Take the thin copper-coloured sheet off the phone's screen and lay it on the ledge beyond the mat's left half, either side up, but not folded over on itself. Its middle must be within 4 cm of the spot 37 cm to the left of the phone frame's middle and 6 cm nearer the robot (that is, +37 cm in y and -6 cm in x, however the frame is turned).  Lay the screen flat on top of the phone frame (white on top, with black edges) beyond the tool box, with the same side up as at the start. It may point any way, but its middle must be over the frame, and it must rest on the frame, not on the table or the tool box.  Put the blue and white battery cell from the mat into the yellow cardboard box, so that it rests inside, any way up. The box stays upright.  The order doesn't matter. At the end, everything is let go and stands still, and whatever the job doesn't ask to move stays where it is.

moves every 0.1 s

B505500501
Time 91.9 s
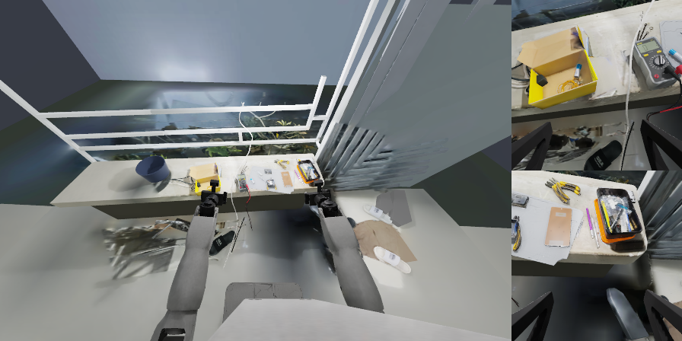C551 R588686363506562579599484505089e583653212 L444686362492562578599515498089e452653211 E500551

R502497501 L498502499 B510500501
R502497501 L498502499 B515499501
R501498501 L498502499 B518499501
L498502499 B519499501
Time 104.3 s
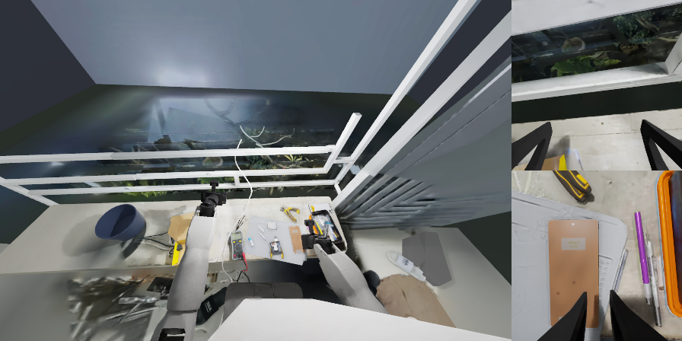C551 R569718304496592538600502505022e597645181 L441687361493562578599515497089e447653209 E500551

hold
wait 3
R499506503497500500500
R498514507495500500500
R498512507496500500500e512501519
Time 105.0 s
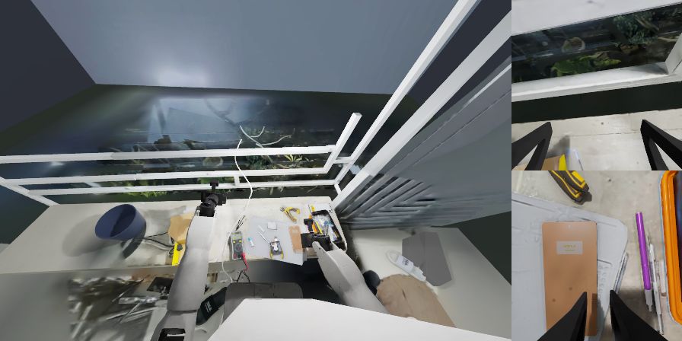C551 R568721306497594535600502505022e597646184 L441687361493562578599515497089e447653209 E500551

R498509506496499500500e516500519
R503510506496498499500
R507512507496500498500
R502507504e515498516
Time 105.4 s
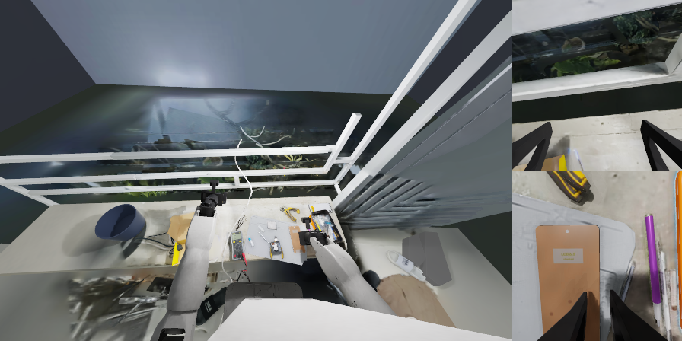C551 R567725308497595530600502505022e601646191 L441687361493562578599515497089e447653209 E500551

R499507501e519496513
R504509502
R506511503
R502511502e515496512
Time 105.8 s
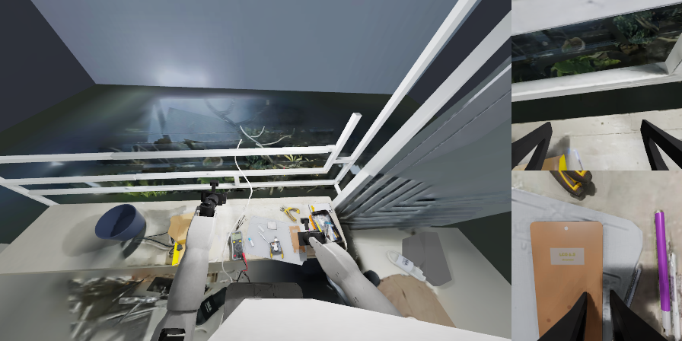C551 R567728308497595530600502506022e606645195 L441687361493562578599515497089e447653209 E500551

R500509501e519494513
R504506498
R507503497
R504503495
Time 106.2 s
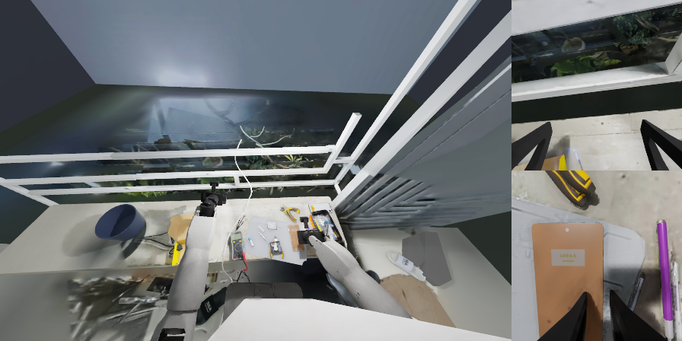C551 R567728310495595530600503506022e610644198 L441687361493562578599515497089e447653209 E500551

R503502495
R503503495499500499477
R502503495499500499477
R501504495499500500491
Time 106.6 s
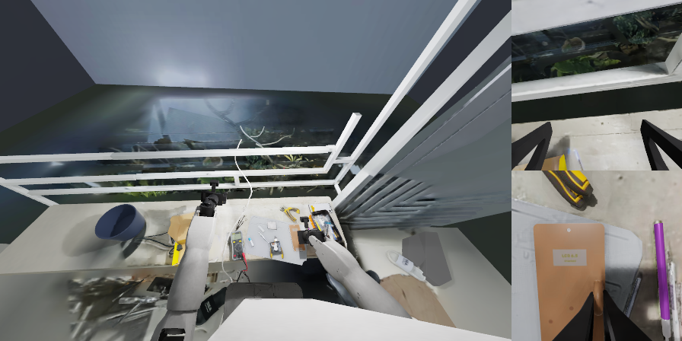C551 R567728310496595531600502506009e610644198 L441687361493562578599515497089e447653209 E500551

R500504495499500500492
R501503495499500500492
R500502496499500500492
R500502496
R500502497
R501502497
R501501498
R500500500
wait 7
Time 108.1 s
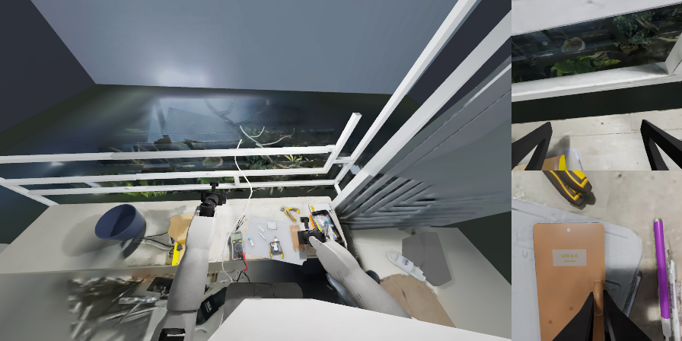C551 R567728310496595531600502505009e610644197 L441687361493562578599515497089e447653209 E500551

R494479501504500499492
R487457501508501499492
R478452507509496501492
R475457515507490502492e527489518
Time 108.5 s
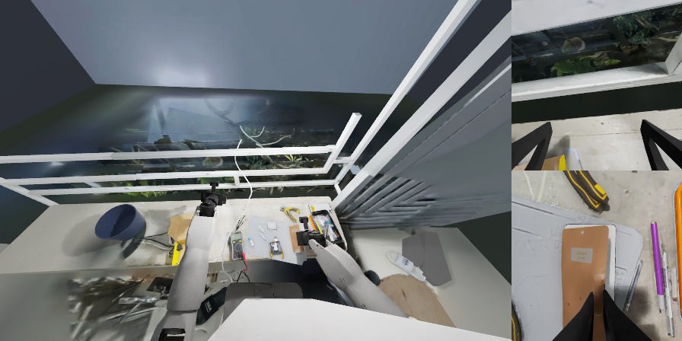C551 R561717307496593536600501509009e612642194 L441687361493562578599515497089e447653209 E500551

R480462526506485501492e539485539
R488460535506483499492e543481550
R489462543507483499492
R480467539506483501492
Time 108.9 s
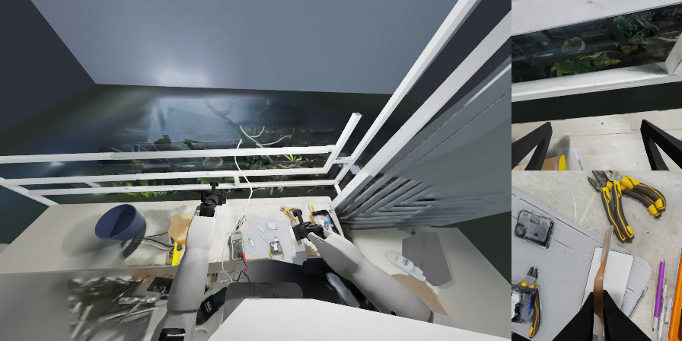C551 R555707315487592537595500532009e624637209 L441687361493562578599515497089e447653209 E500551

R483476528504489501492
R486484520502488500492e520483543
R484490516501484499492e525476550
R482492519501480499492e524473559
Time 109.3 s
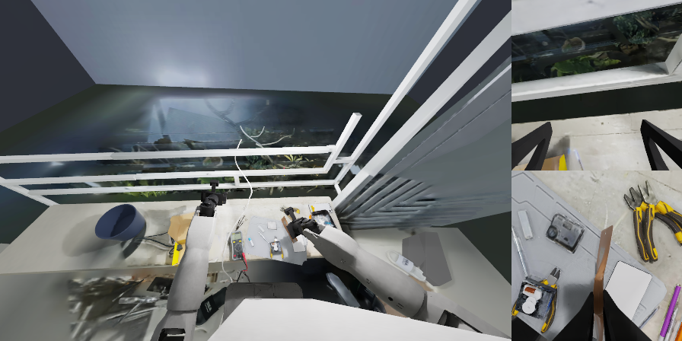C551 R546706316480593532588502548009e628633221 L441687361493562578599515497089e447653209 E500551

R484489530502478498492e519472563
R480489532502476498492e513472566
R474492529501474498492e507472568
R471494527501472498492e502471571
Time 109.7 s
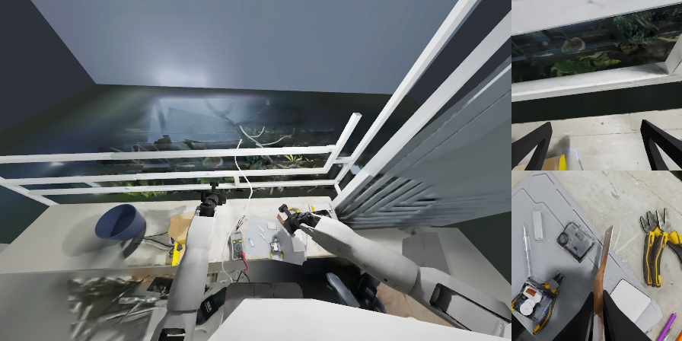C551 R541706320475593527576501565009e632627236 L441687361493562578599515497089e447653210 E500551

R469494529501471498492e498470574
R470493531501470498492e495467576
R470493532501468498492e491465578
R469495534500467498492e485464579
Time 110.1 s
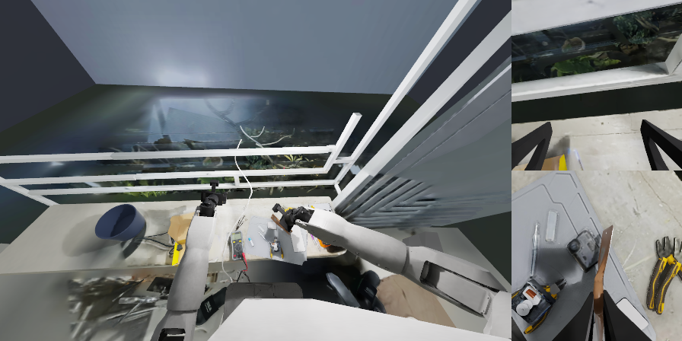C551 R535707324472594520561501579009e631622249 L441687361493562578599515497089e447653210 E500551

R467496535500466497492e479464580
R466502543501469496492e469469578
R466507550502472495492e460474575
R467511556503476495492e452480570
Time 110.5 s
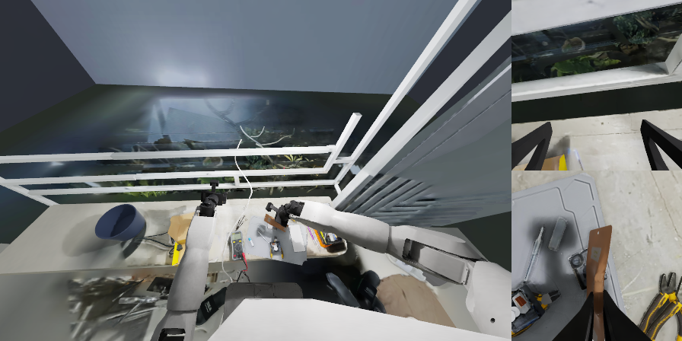C551 R529712329470595512541502591009e625617265 L441687361493562578599515497089e447653210 E500551

R469515559504479495492e448486561
R471517558505482496492e447492550
R474514551506486498492e453497536
R480506533504492500492e469501519
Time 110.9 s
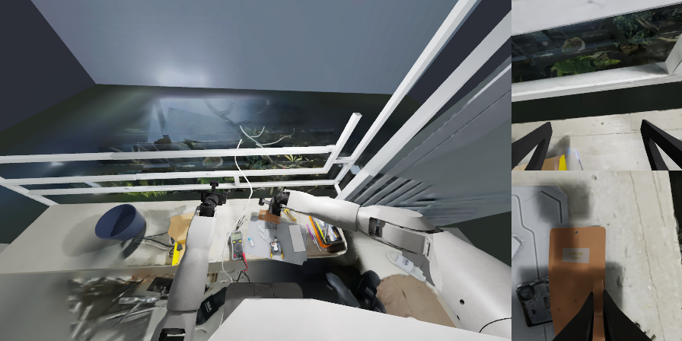C551 R522720347474596511523495597009e610615280 L441687361493562578599515497089e447653210 E500551

R485504520502495501492
R491508512501496501492
R494510513502497500492
R491505512502497501492
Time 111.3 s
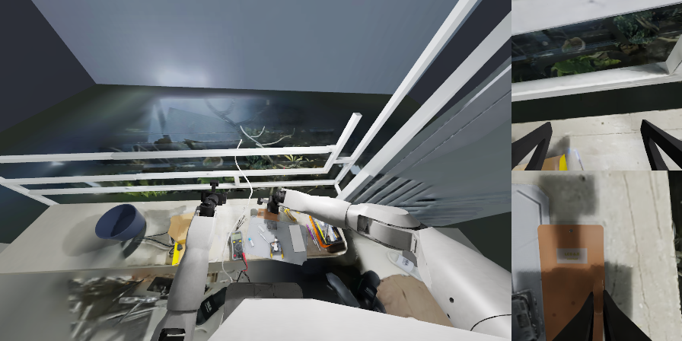C551 R521725350474596511519494598009e604617282 L441687361493562578599515497089e447653210 E500551

R490502510501497502492e487508498
R489500507501497502492e489509497
R491503505
R493505503
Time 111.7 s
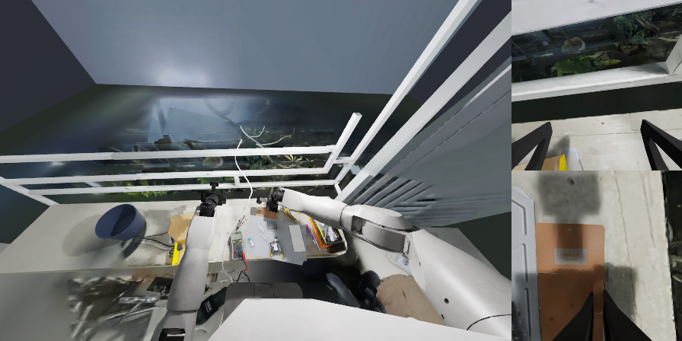C551 R520727353474596511517493598009e600619281 L441687361493562578599515497089e447653210 E500551

R492502505500498501492
R492500506500497501492
R492497505501498502492
R492496504e497503499
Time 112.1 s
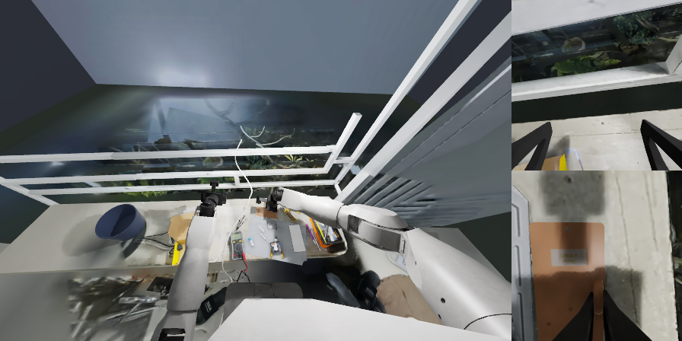C551 R519729354474596510516494599009e597620282 L441687361493562578599515497089e447653210 E500551

R493496502
R494498500
R494496501
R494496501
R495497501
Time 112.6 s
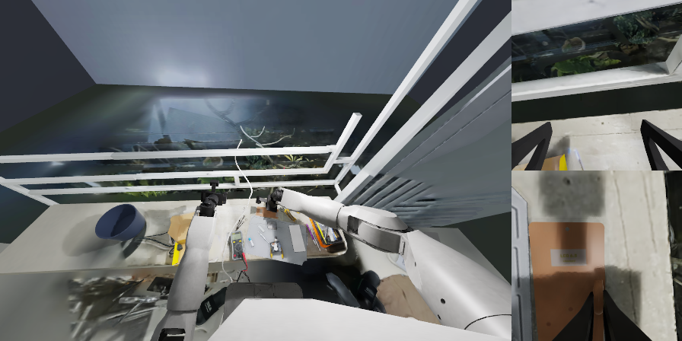C551 R519729354473596510516494599009e597621281 L441687361493562578599515497089e447653210 E500551

R497497502
R498498502
R499498501
hold
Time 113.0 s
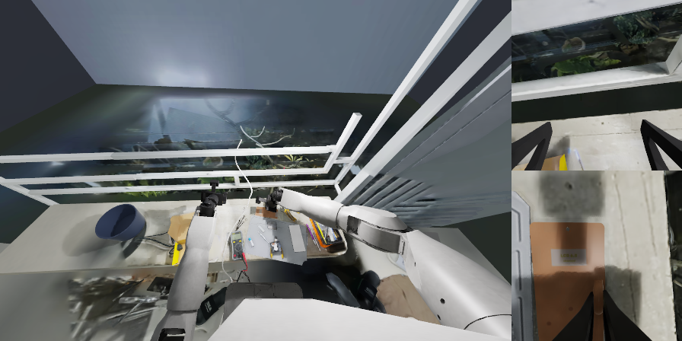C551 R518729354472596510515494599009e597621281 L441687361493562578599515497089e447653210 E500551

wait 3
R501500503
R501500506
R501500506500500500514
R500499504500500500514
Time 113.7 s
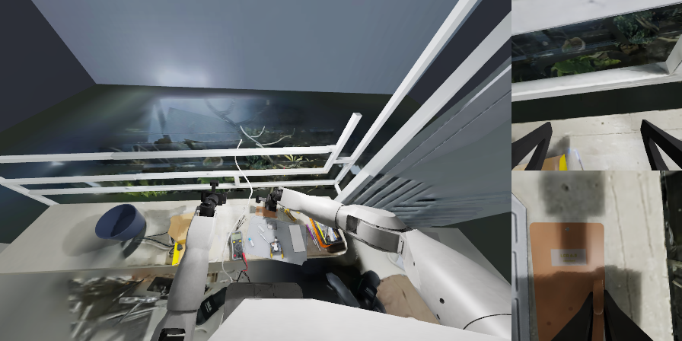C551 R518729355472596511515494599015e596621281 L441687361493562578599515497089e447653210 E500551

R499499502500500500512
hold
hold
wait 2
R516485495500500500509
